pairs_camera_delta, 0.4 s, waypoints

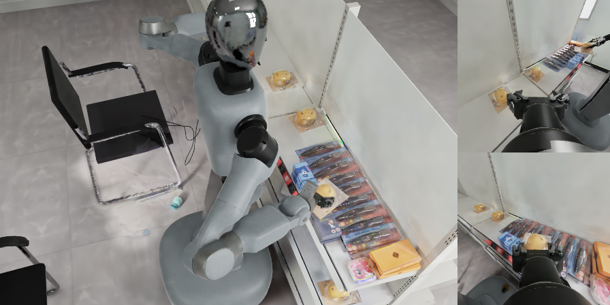R 366 151 1557, 54 -11 83, 76 50 -43, 73. L 128 -385 1935, 66 69 29, -46 68 -57, 102. Camera 1432, 0 -65 -76

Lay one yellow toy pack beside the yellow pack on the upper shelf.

R: position x=+71 y=-118 z=+99 rotation rx=-0.6 ry=-1.0 rz=+0.0 grip=-7 | L: position x=+0 y=+0 z=+0
